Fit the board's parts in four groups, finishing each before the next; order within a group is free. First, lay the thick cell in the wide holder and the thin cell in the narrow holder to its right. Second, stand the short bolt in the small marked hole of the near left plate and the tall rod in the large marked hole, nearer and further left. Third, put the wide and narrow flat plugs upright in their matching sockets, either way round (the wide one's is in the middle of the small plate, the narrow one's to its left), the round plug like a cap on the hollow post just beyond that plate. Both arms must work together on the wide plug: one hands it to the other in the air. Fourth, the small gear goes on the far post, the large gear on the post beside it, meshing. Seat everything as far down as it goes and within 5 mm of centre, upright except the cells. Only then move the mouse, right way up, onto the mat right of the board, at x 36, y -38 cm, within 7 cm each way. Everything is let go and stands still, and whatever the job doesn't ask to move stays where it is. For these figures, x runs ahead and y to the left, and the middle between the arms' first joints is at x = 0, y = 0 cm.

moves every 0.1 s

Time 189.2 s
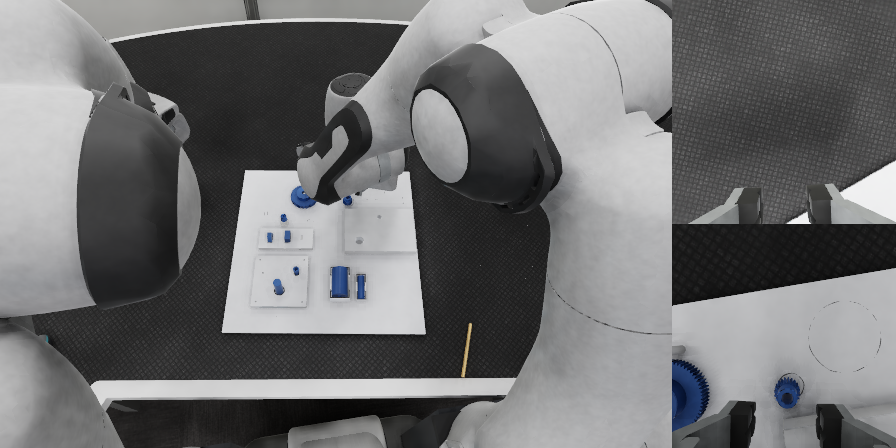C559 R506690387500600500598500482035e540556314 L417662370500600500546500589024e454543280

R501505500
R500510499
R499511499
R499514500
R499515501
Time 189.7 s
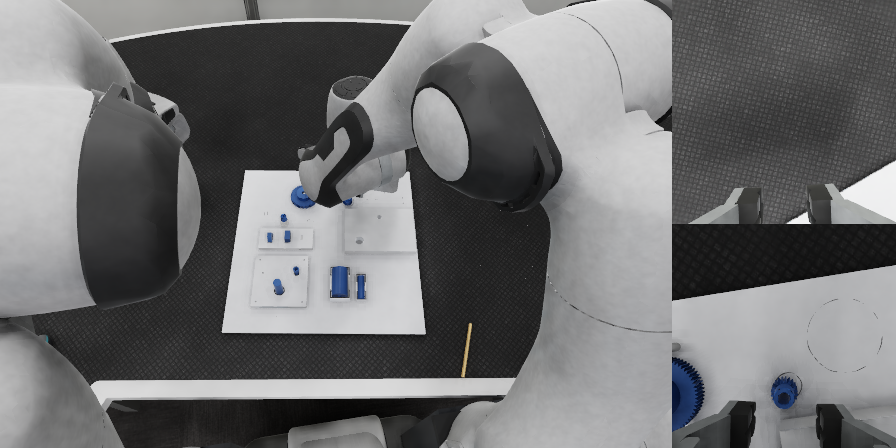C559 R506692386500600500598500482035e540556315 L417662370500600500546500589024e454543280

R499515502
R499516503
R499516503
R498514504
R498513504
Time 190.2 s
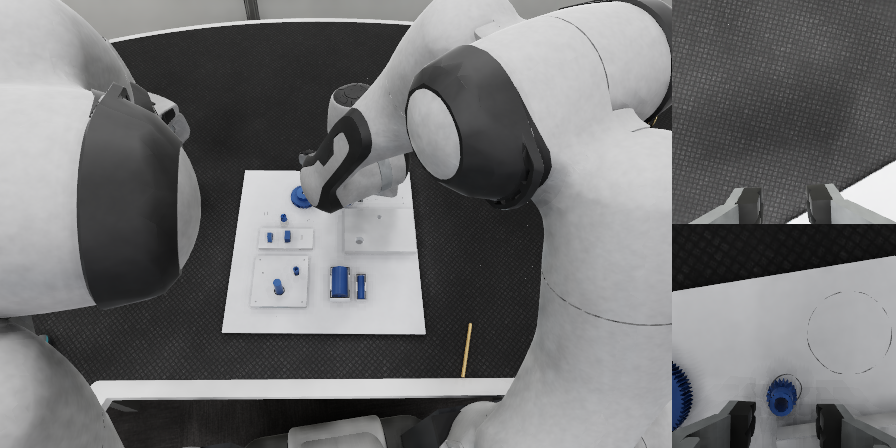C559 R507695386500600500598500483035e540558316 L417662370500600500546500589024e454543280

R498511505
R498510505
R498508505
R497508505
R497507505
R497507505
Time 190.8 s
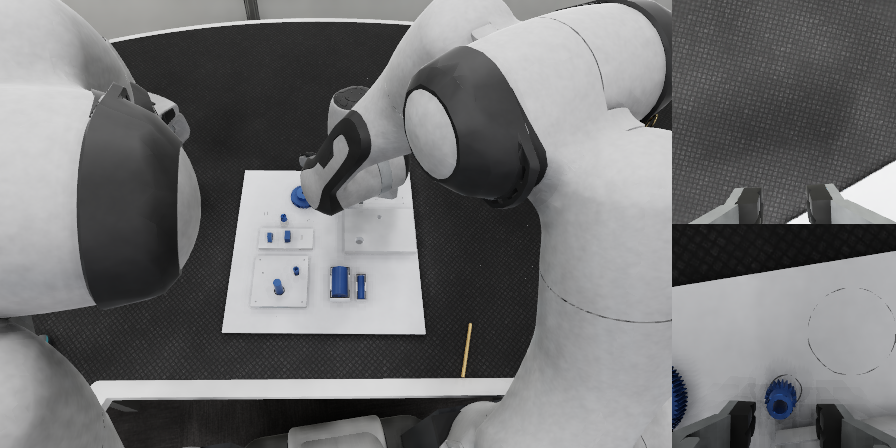C559 R507696385500600500598500483035e539559317 L417662370500600500546500589024e454543280

R498506506
R498505505
R498503504
R499501502
hold
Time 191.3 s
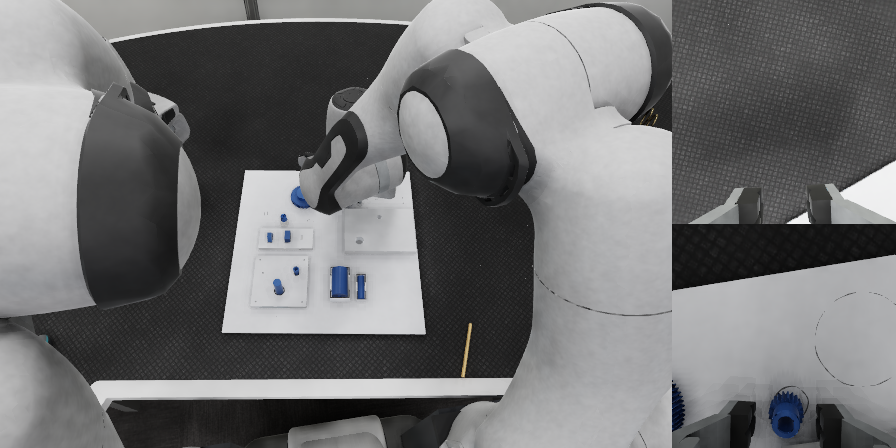C559 R506698387500600500598500483035e539560318 L417662370500600500546500589024e454543280

hold
hold
hold
R501499499
R501499499
R501499499
R501499499
R501499499
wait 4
R500499499
R500499499
R500499498
R500499498499500500472
R500499498499500500472
R500499498499500500484
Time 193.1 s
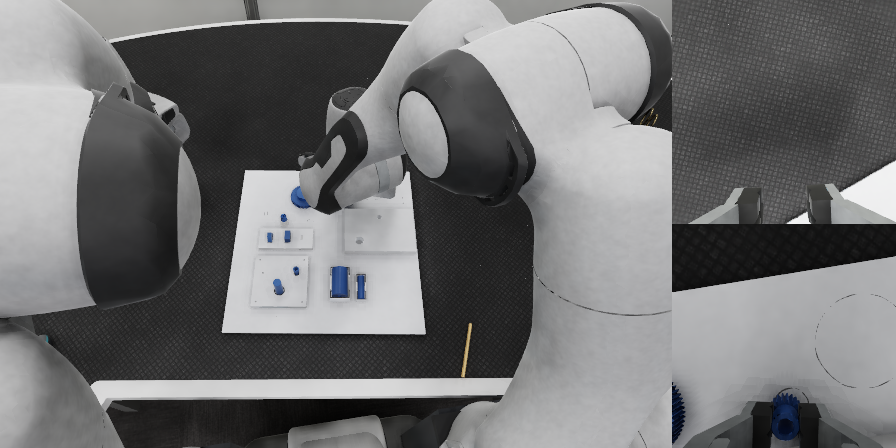C559 R506698387500600500598500482014e539560319 L417662370500600500546500589024e454543280

R500499499499500500493
R500499499499500500493
R500499499499500500493
hold
hold
hold
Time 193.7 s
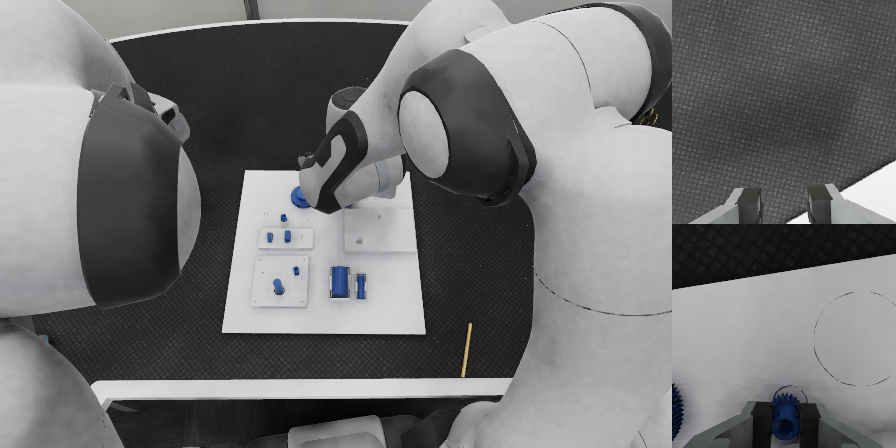C559 R506698387500600500598500482014e539560318 L417662370500600500546500589024e454543280

hold
hold
R498485501
R497471501
R486466509498500505490
R475467516496500508490
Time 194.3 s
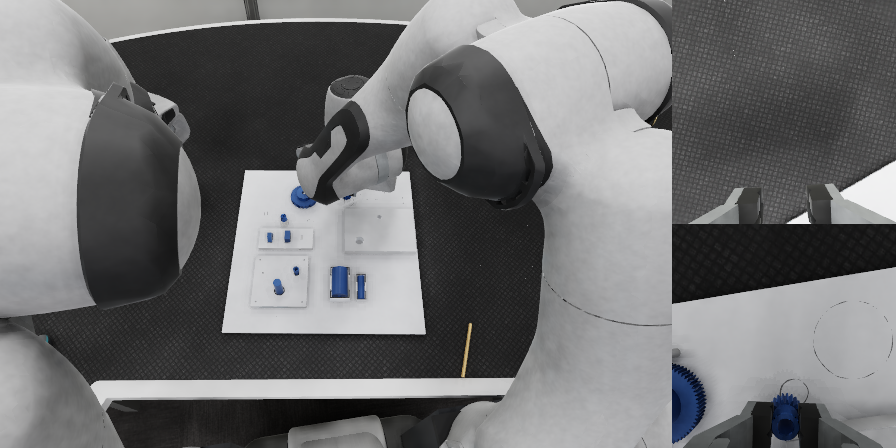C559 R504691388499600499598501482014e540558316 L417662370500600500546500589024e454543280

R469474520495500510490
R465485527495499511490
R465495530495499510490
R467502530495498510490
R474509526496498508490
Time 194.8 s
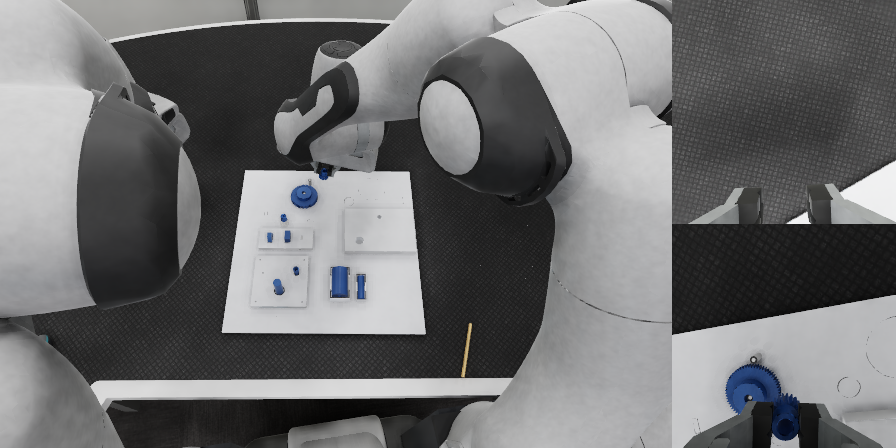C559 R492682394488599493598511481014e542558317 L417662370500600500546500589024e454543280

R478516523496499507490
R482519521497499507490
R484519519497499506490
R488520516498499505490
R492520513499499504490
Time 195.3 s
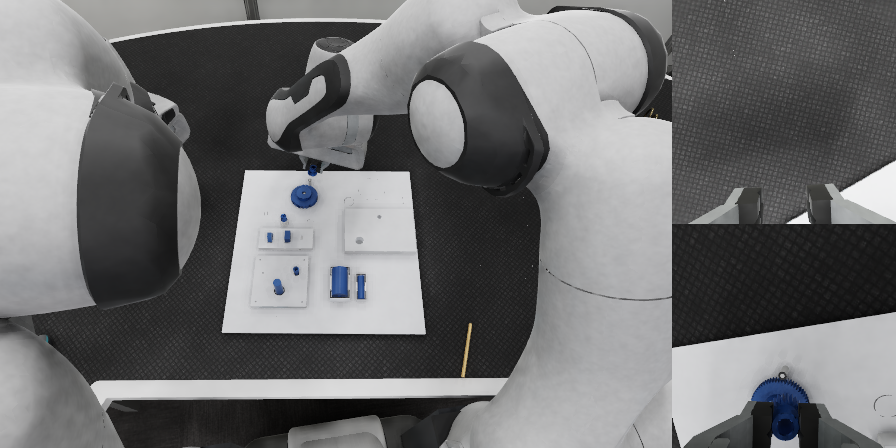C559 R487685397483598489597515480014e541563322 L417662370500600500546500589024e454543280

R495518510499499503490
R497518509
R497518508
R497517508
R497517508
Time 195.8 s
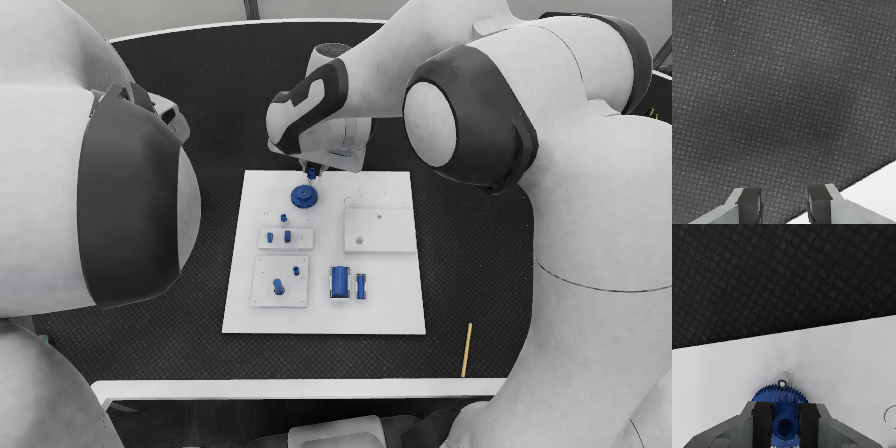C559 R486689398483598488597515480014e540565324 L417662370500600500546500589024e454543280

R497515509
R497514509
R497512509501499503490
R498511509501499503490
R498510509501499503490
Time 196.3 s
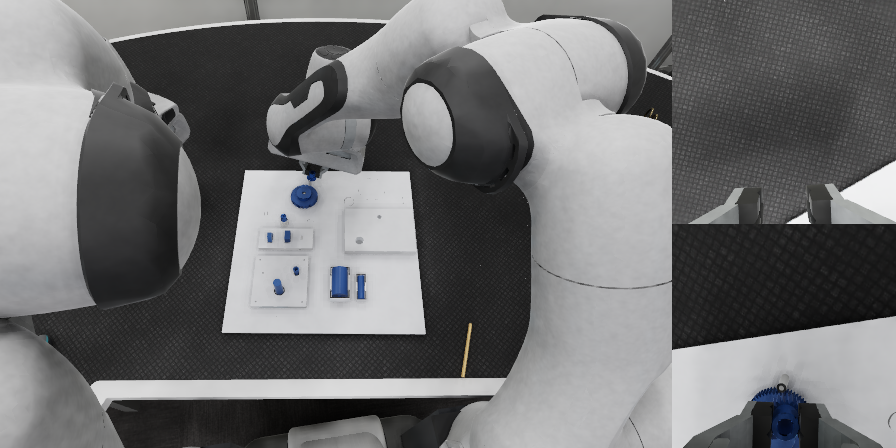C559 R486690398482598487597515481014e540566324 L417662370500600500546500589024e454543280

R498510508
R498509507
R498508506
R498505504
R498502502
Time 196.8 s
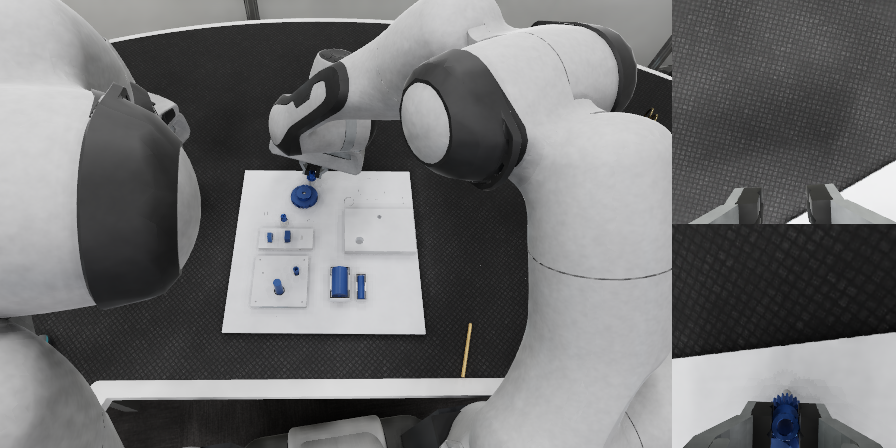C559 R486693400480597488597517481014e540568327 L417662370500600500546500589024e454543280

hold
R500497499
R501497499
R501498499
R501498498
R501498498
R501498498
R501498498
R501498498
R501498498
R501498498
R501498498
R501499498
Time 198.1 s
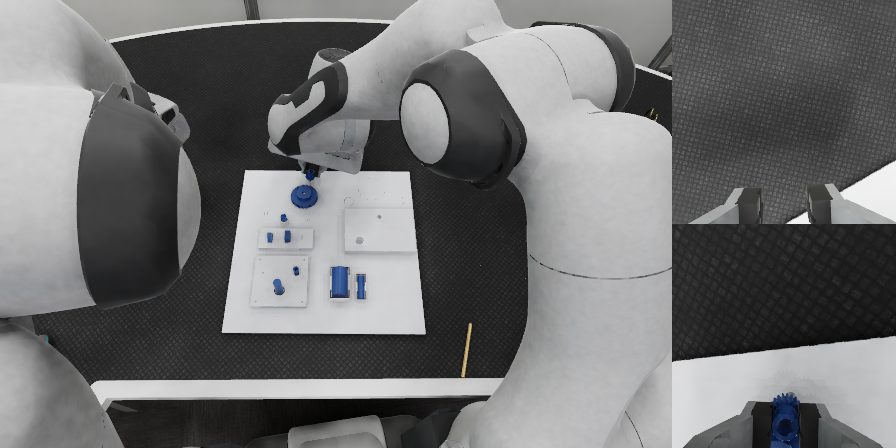C559 R485693400480597488597518482014e540569327 L417662370500600500546500589024e454543280

R502499498
R502500497
R501500498
hold
hold
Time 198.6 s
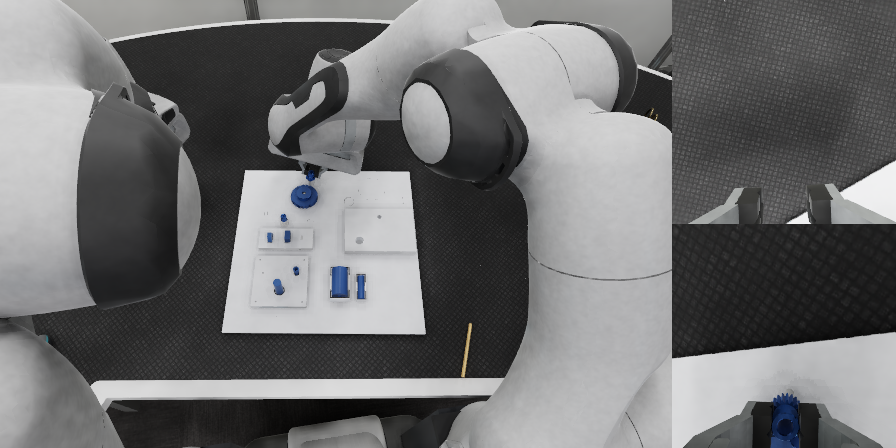C559 R486692400480597488597518482014e540568326 L417662370500600500546500589024e454543280

R501501500501501499490
R500502501
R500504501
R500504501
R499505501
R499505502
R499505502
R499504502
R499504502
R498504502
R498504503
R498504502
R498504502
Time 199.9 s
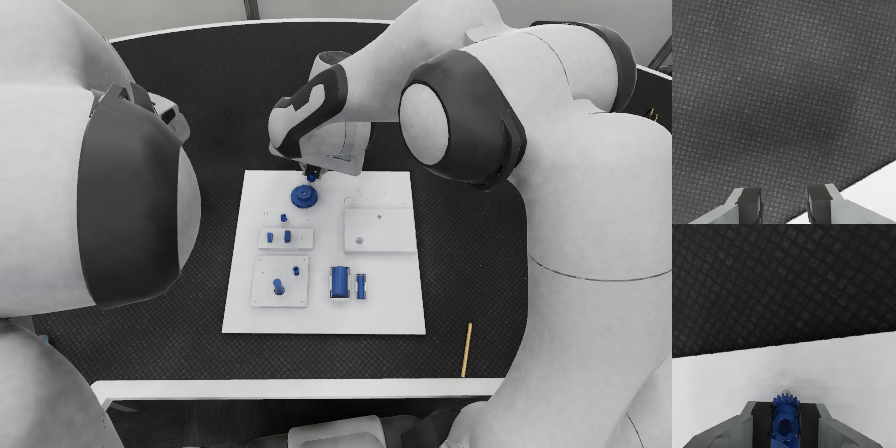C559 R486693399480597489597517482014e540568326 L417662370500600500546500589024e454543280

R499504502
R499503502
R500503502
R500502502
R499501502
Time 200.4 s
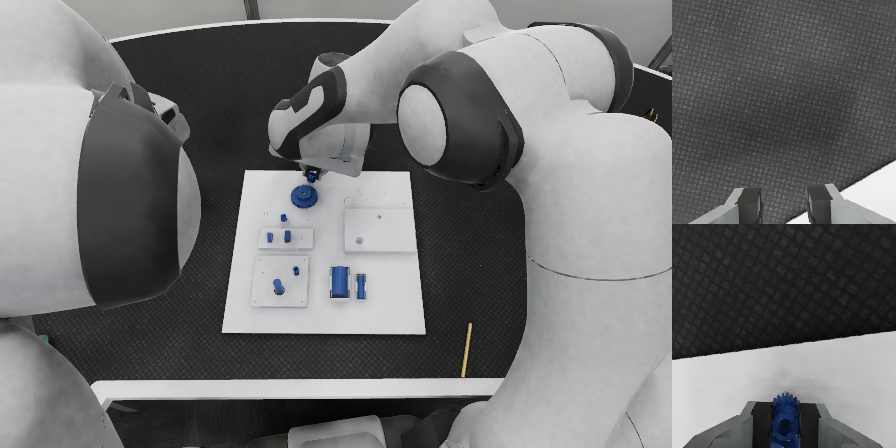C559 R486694399481598489597517481014e540569326 L417662370500600500546500589024e454543280

R499501502
R499501502
R499500502
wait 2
R499501500
R498501500
R497501500
R496502499
R495502499
R495502499
R496503499
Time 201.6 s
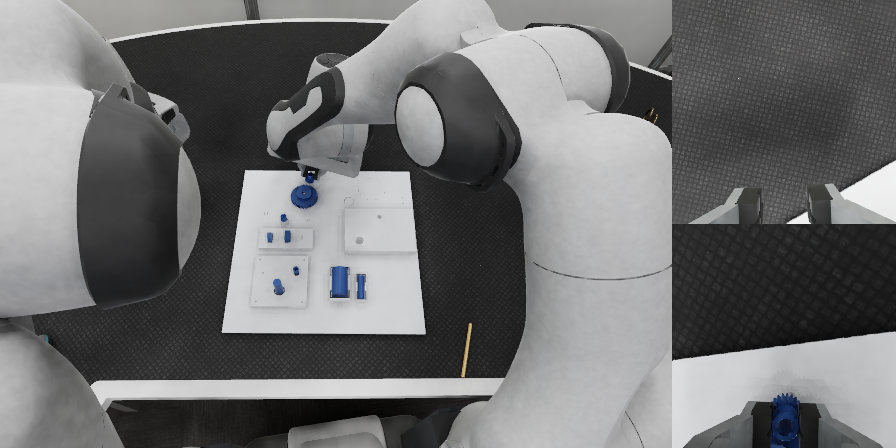C559 R485694399481597489597517481014e539569327 L417662370500600500546500589024e454543280

R497503500
R498501500
R498499500
R498498500
R498498500
R498498500
R498498500
R498498500
R498498500
R499499500503499497490
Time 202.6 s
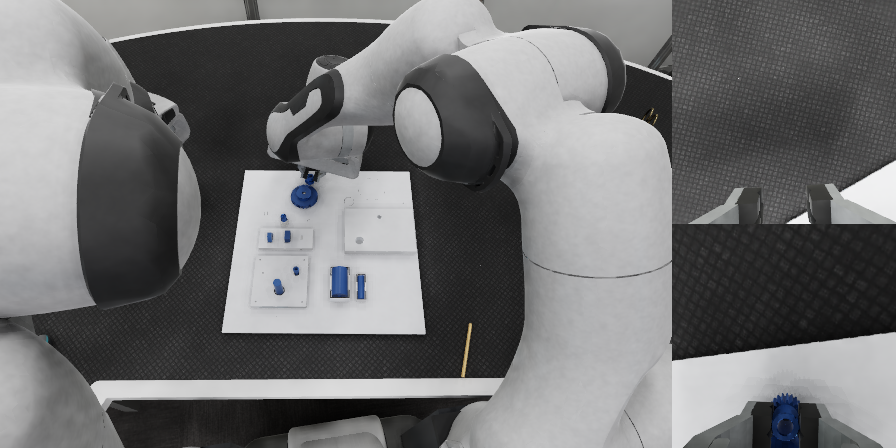C559 R485695399481598489597517481014e539570327 L417662370500600500546500589024e454543280

R500499500505500494490
R499500500506498491490
R499500500508496490490
R499500500508492491490
R499499500508490491490
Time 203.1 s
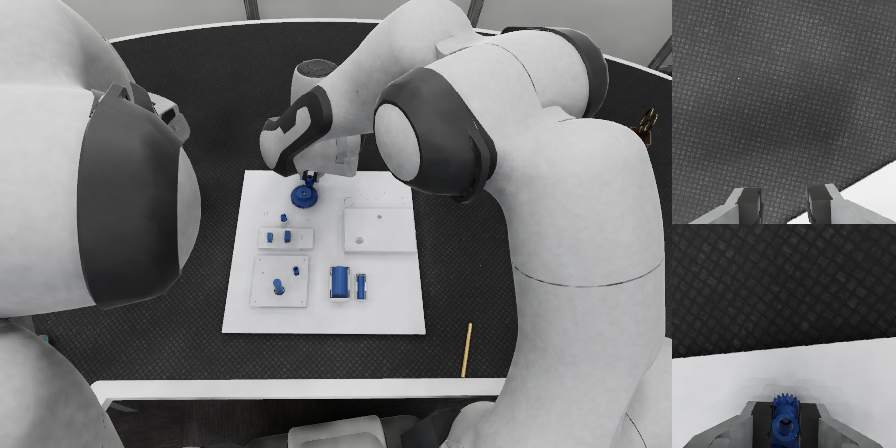C559 R485696399491599494599508486014e534570325 L417662370500600500546500589024e454543280

R499499500508487492490
R499499500507485493490
R500499500505496495490
R500499500504508498490
R501500500503518500490
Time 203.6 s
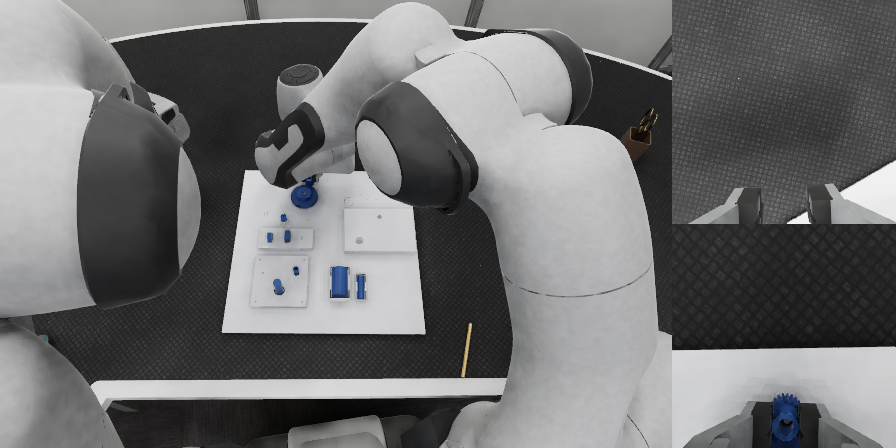C559 R485697399501600500600499493014e530570323 L417662370500600500546500589024e454543280

R501500500502523500490
R501501500502525501490
R501502500501526502490
R500504500501513502490
R500506500501500502490
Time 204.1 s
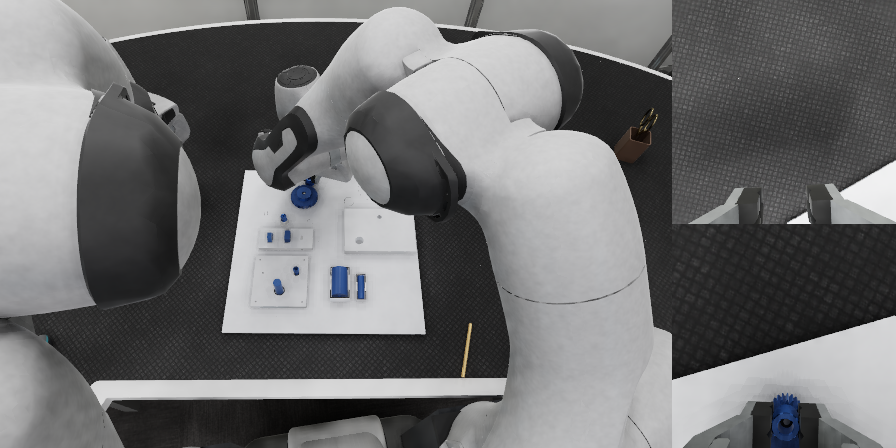C559 R485697399502600501595498470014e528570321 L417662370500600500546500589024e454543280

R500505500501496502490
R500504500501496502490
R500503500501497502490
R500503500501498502490
R500503500501498502490
R500503500501498502490
R500503500501498502490
R500503500
R503501498
R505499496
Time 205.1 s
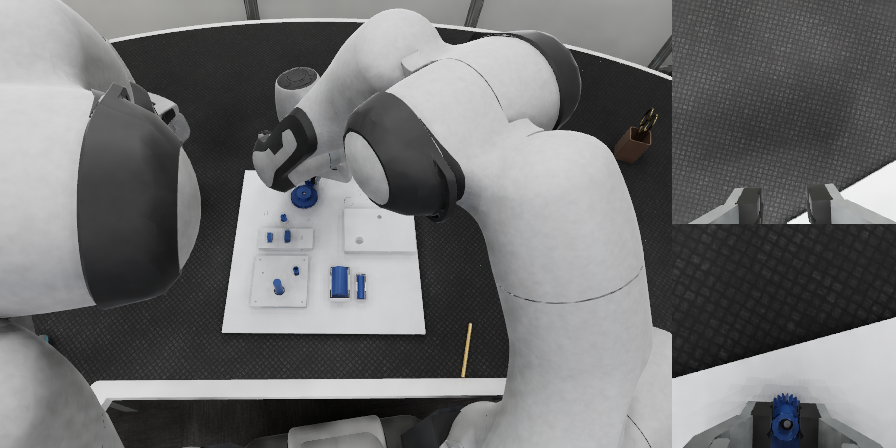C559 R485697399502600501596498471014e528570322 L417662370500600500546500589024e454543280

R505499496501498502514
R505499496500498502514
R505499496500498502514
R506499495
R507500495
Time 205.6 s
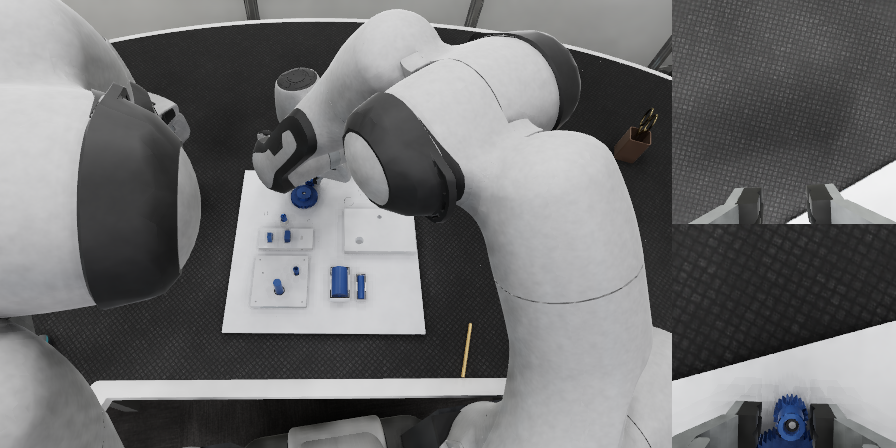C559 R484697400501600502596499471028e527570321 L417662370500600500546500589024e454543280

R507500494
R513486493 L492503492499503497500
R518472493 L483507485497506494500
R530466491 L475510477495509492504
R540464489 L471512471494510490500
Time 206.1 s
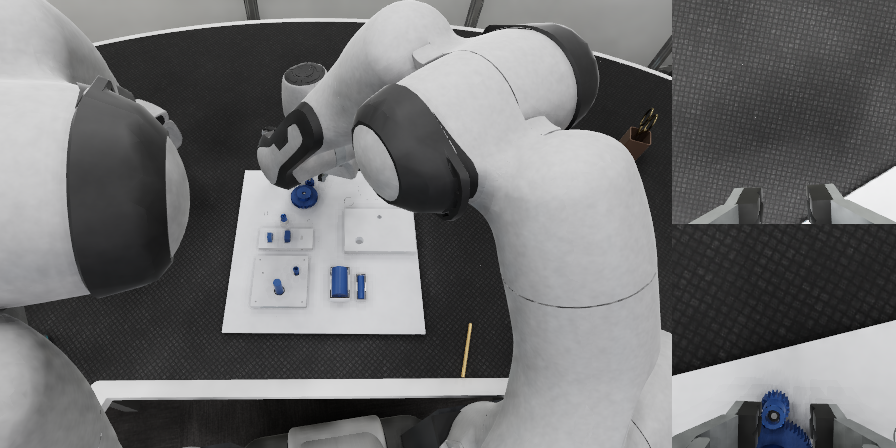C559 R488693399500600503596500473028e530567320 L412664366504600495551502586025e452543282

R548468485 L471513469494511489500
R538478485 L482509477496508491500
R539482484 L483510477496508491517
R539484484 L482511475495509491517
R545484483 L478513471494510490509
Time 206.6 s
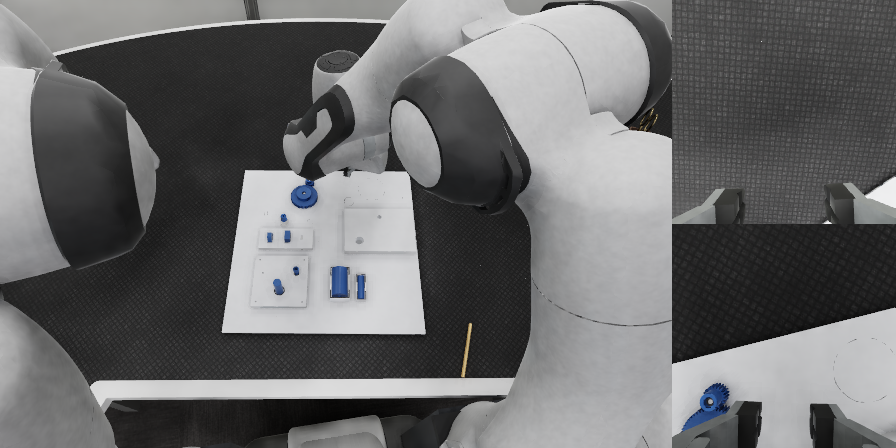C559 R502687397501600501596500473028e537559316 L403667356515598487561501579044e447544284

R535486487 L482510479496508493500
R538484487 L480510479495508493513
R539483486 L479511479494509493513
R544482485 L475513476493511492509
R535485487 L480511482495508494500
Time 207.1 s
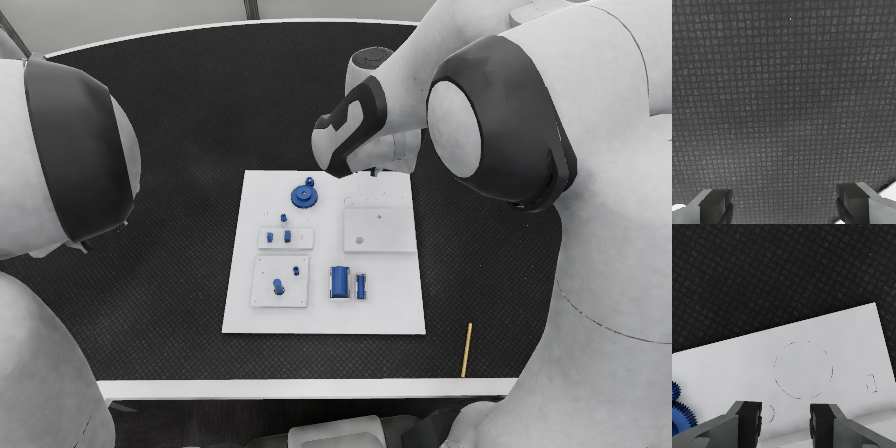C559 R516683394501600501596499473028e544553312 L394671346523595478569500572057e443546287

R537485487 L478511481494509494515
R538484487 L477511480493510494515
R543484486 L473512476491511493509
R534486488 L477510482493509496500
R536485488 L474510480492509496504
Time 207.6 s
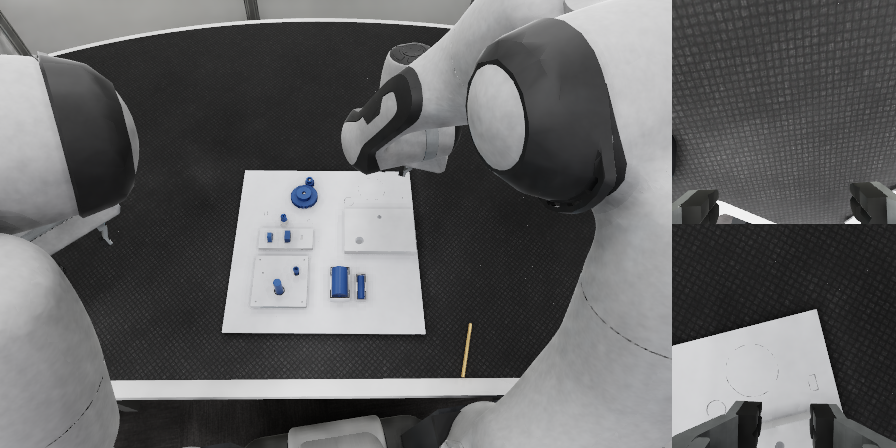C559 R530679392501600501596499473028e550549308 L387675337529590468576498565073e440550294

R537484487 L473510479491511496505
R542483486 L470511475490512495500
R533486488 L475509481492510497500
R535485488 L474510480491510497500
R537485487 L473510479490511496500
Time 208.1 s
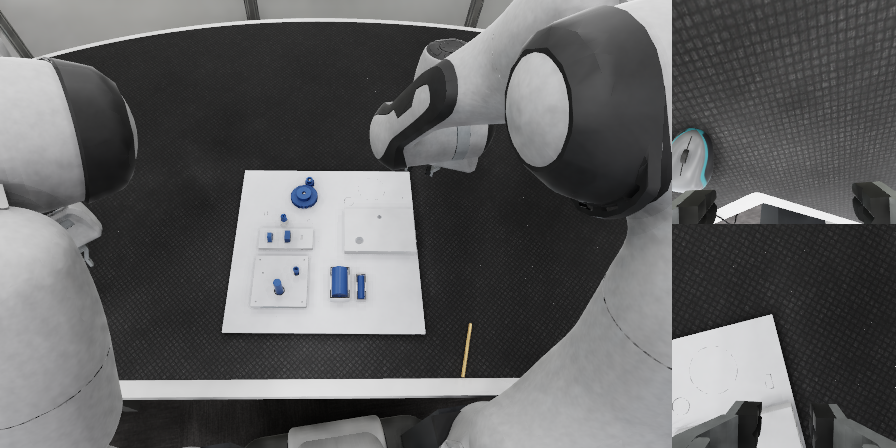C559 R543675389501600501596499473028e555545304 L378678328531585456583499556076e437555300

R542484486 L469511475489513495500
R533486488 L474509482491510497500
R535485488 L473509481491510497500
R536484487 L472509480490511497500
R542483486 L469510476489512497500
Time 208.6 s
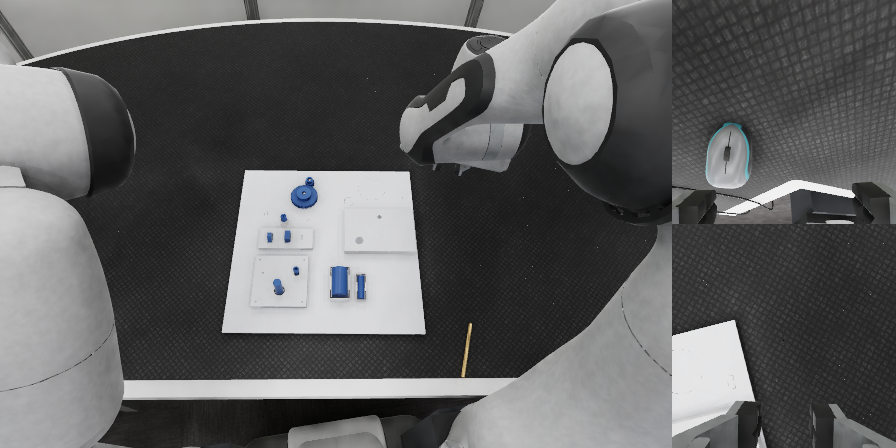C559 R555672387501600502596500473028e559543300 L370681320531578445588499548076e433560305

R533486487 L475508483492509498500
R534485487 L478507485493508498500
R535485486497500501500 L480505488493508498500
R541483485497500501500 L480504488493508499500
R532486486497500501500 L484503492494507499500
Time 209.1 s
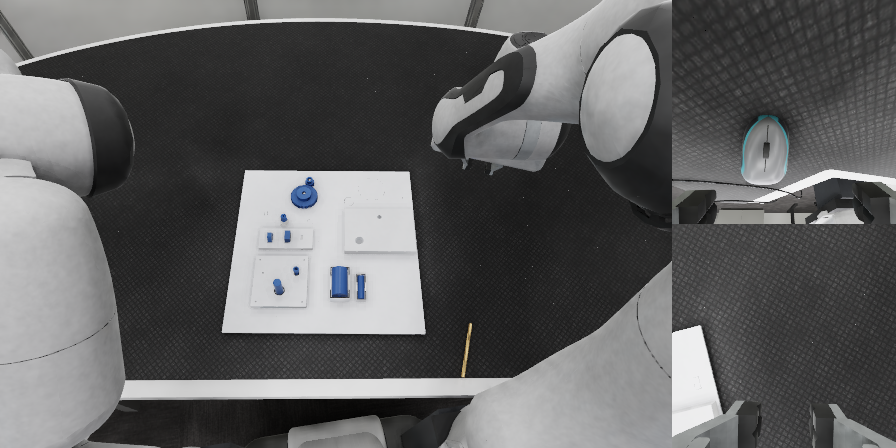C559 R569669385501600503596500473028e563541296 L363685312529571436592499540076e429566310

R534485486 L487502494496505500500
R536484485 L489501496497505500500
R541483484 L490500497497504500500
R532485486 L491499498498504500500
R534485486 L493498500498503501500
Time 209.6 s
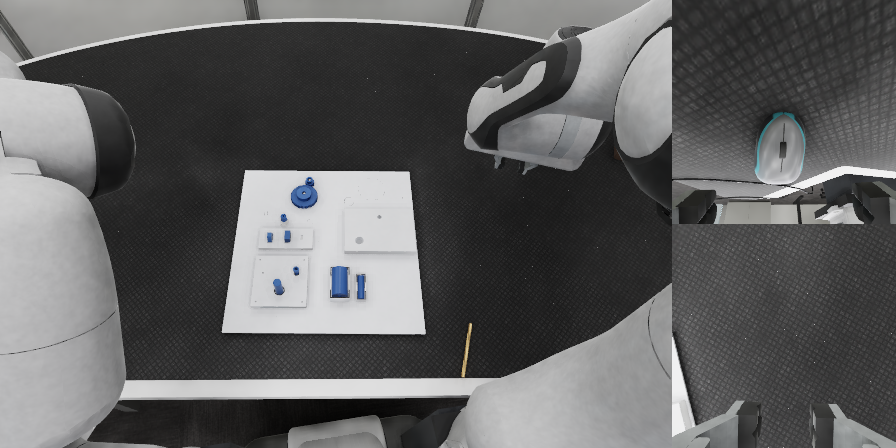C559 R585665382501600503596500472028e567539292 L361686310527568432593499536076e428568311

R535484485 L494498501499503501500
R541483484 L495497502
R533486486 L496497502
R535485487 L496497501
R536484487497499500500 L497498501
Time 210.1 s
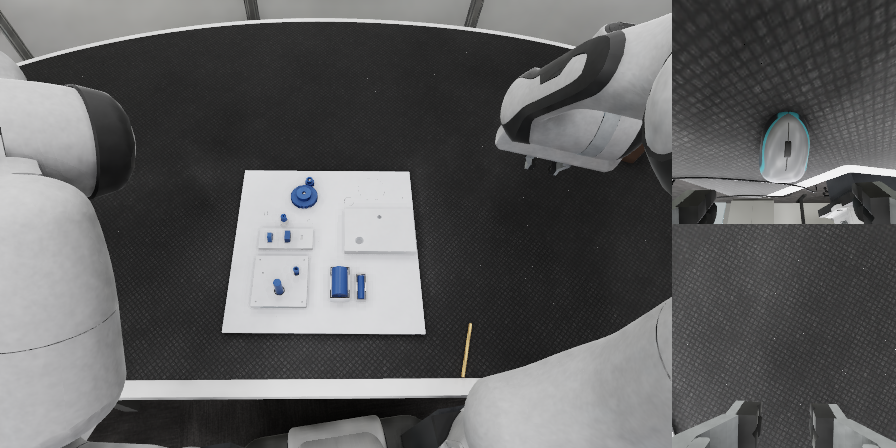C559 R597661379500600503596501472028e570539289 L360686310526568431594500535076e428569312

R542483487497499500500 L498499501
R534485490497499500500
R537484490497499500500
R539483490497499500500
R544482489497499500500
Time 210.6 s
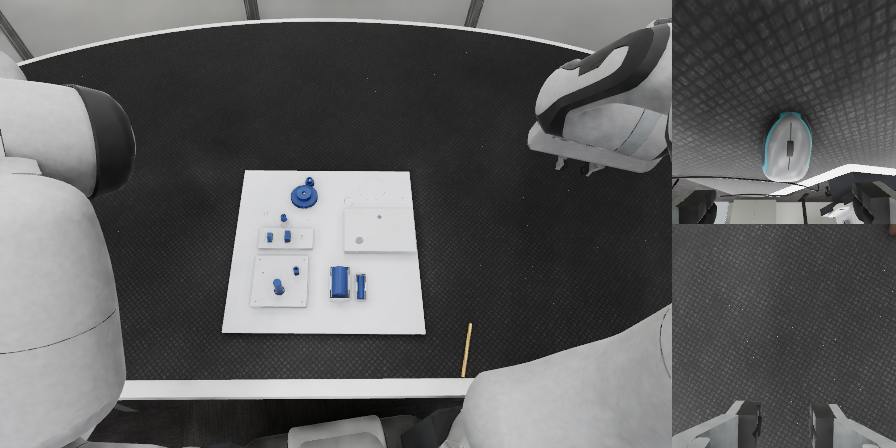C559 R610658376500600503596501472028e572538287 L359685310525568431594500534076e428569312

R535484491497499500500
R536484491496499500500
R534484491496499500500
R534485492496499500500
R533486492497500500500
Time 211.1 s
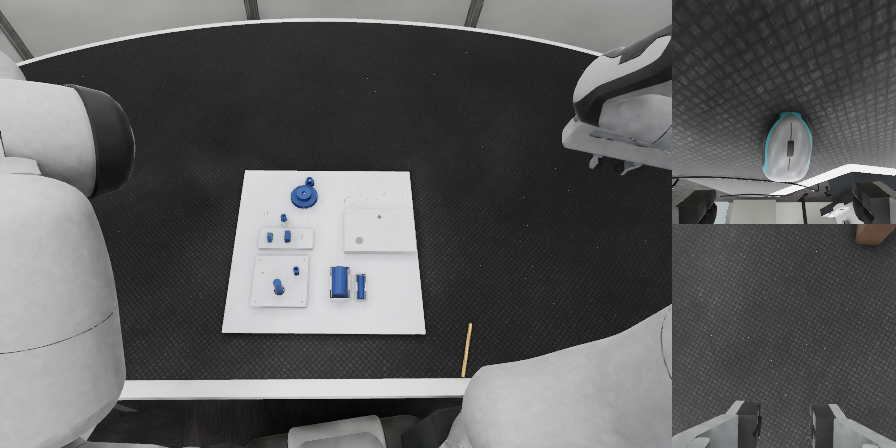C559 R623654374500600503596500472028e574538286 L359686310525568431594500534076e428569312

R526489494497500500500
R522491495496500501500
R518492496496499501500
R517493496496499501500
R517494497497500501500
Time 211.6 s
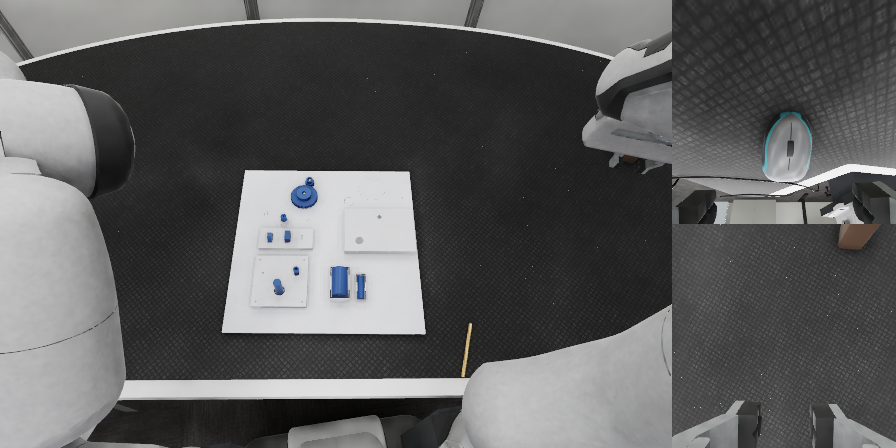C559 R629651373501600503596500473028e575538286 L359686310525568431594500534076e428569312

R516495497497500501500
R516495497496500501500
R515496498496500501500
R514496498496500501500
R511497499497500501500
